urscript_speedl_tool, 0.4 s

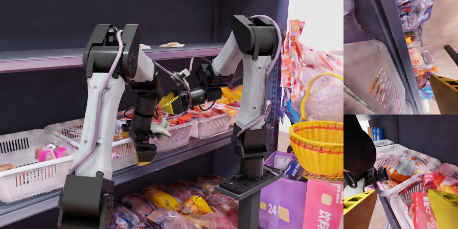R -26 242 1073, -96 23 -16, -17 2 99, 79. L -111 357 945, -23 96 16, 43 25 -87, 94. Camera 412, 0 25 97, 100 0 0

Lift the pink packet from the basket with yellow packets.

speedl(in_tool([0.000, 0.000, 0.000, 0.00, 0.00, 0.00]), a=5) # right
rq_move(39) # right
speedl(in_tool([-0.002, 0.001, 0.000, -0.01, 0.00, 0.00]), a=5) # left
rq_move(0) # left
